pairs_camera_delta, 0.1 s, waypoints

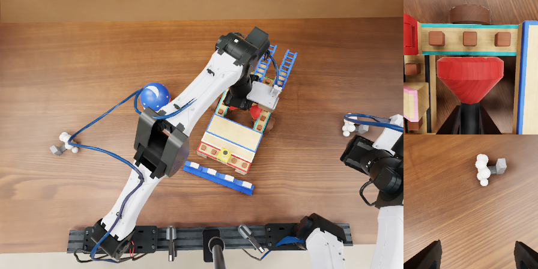R 386 37 607, 26 -23 94, 89 43 -14, 60. L 129 -85 737, 30 39 87, -40 88 -25, 13. Camera 780, 0 -30 -95

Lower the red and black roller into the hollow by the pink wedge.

R: position x=-1 y=+0 z=+0 rotation rx=+0.2 ry=-0.6 rz=+0.0 | L: position x=-3 y=+1 z=+2 rotation rx=+0.0 ry=+0.3 rz=-0.5 grip=-13
